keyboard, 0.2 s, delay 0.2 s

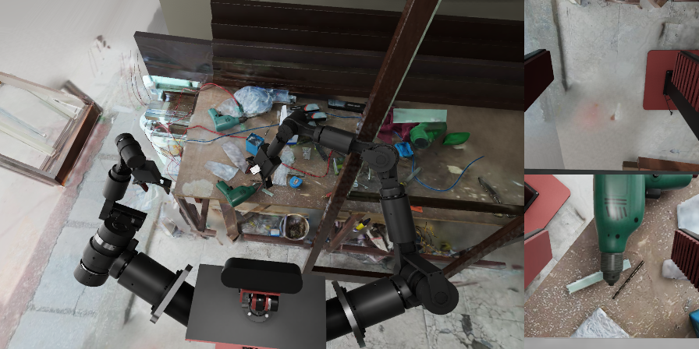R -17 1109 580, -32 95 -4, -55 -15 82, 86. L -421 1123 537, 0 100 -1, 99 0 -11, 85. Camera 1255, 2 87 49, 100 -2 0

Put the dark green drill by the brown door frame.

R> a2 f1
